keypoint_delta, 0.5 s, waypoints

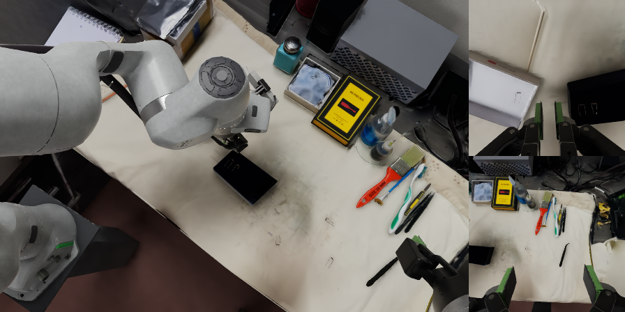R 299 609 -20, 25 88 40, 86 0 -52, 87. L -25 912 244, -2 100 2, 63 2 -77, 18. Camera 997, 0 98 21, 100 0 0

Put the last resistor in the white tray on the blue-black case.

L447529540496498491514500502
